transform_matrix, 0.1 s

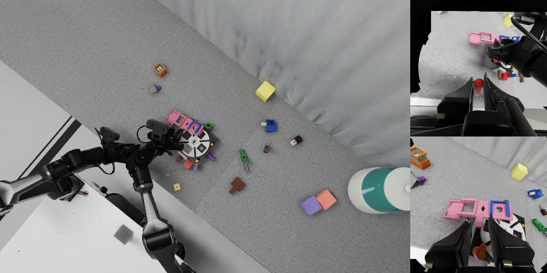R 419 61 91, 78 -4 -63, 23 -91 34, 28. L 273 143 110, 68 -36 -64, 7 -84 54, 16. Camera 274 -165 1503, 13 9 -99, 61 -79 1
right matrix: 0.586 0.226 0.778 0.419 0.405 -0.913 -0.040 0.061 0.702 0.339 -0.627 0.091; gripper: 0.028
left matrix: 0.731 0.073 0.678 0.273 0.414 -0.838 -0.356 0.143 0.542 0.541 -0.643 0.110; gripper: 0.016

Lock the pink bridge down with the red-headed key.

right matrix: 0.572 0.238 0.785 0.419 0.433 -0.901 -0.042 0.063 0.697 0.364 -0.618 0.089; gripper: 0.027
left gripper: 0.000
